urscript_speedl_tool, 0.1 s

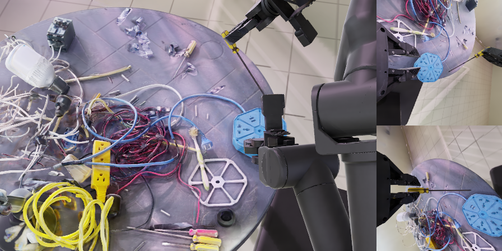R 113 996 1014, -53 83 20, -50 -12 -86, 18. L 175 1089 749, -5 75 65, 100 1 7, 33. Camera 1192, 0 80 59, 100 0 0

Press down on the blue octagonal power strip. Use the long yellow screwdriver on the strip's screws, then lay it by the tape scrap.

speedl(in_tool([-0.062, -0.058, 0.127, 0.11, 0.54, 0.24]), a=5) # right
rq_move(255) # right
speedl(in_tool([-0.001, 0.004, -0.001, 0.00, 0.00, 0.00]), a=5) # left
rq_move(180) # left
